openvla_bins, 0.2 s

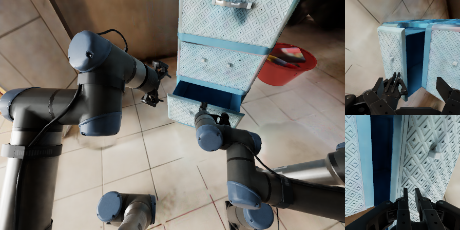R 144 -18 711, 11 -29 95, -9 95 30, 14. L -27 -99 537, 42 6 91, 32 -95 -9, 87. Camera 973, 0 -62 -79

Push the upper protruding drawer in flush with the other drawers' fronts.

130 131 137 138 129 125 0 128 128 128 128 128 128 255
